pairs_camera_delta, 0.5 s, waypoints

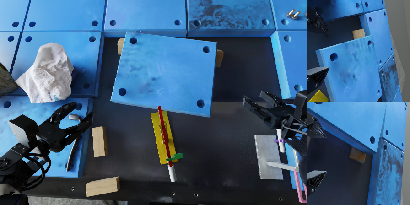R 401 -26 624, -14 -55 82, 98 -21 3, 65. L -251 25 556, 37 -58 73, 90 42 -12, 67. Camera 764, -4 -24 -97

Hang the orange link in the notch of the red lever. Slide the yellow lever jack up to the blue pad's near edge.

R: position x=+84 y=+68 z=-66 rotation rx=-13.3 ry=+4.2 rz=+7.0 grip=-10 | L: position x=+110 y=+74 z=+50 rotation rx=-3.2 ry=+3.2 rz=+25.7 grip=-12
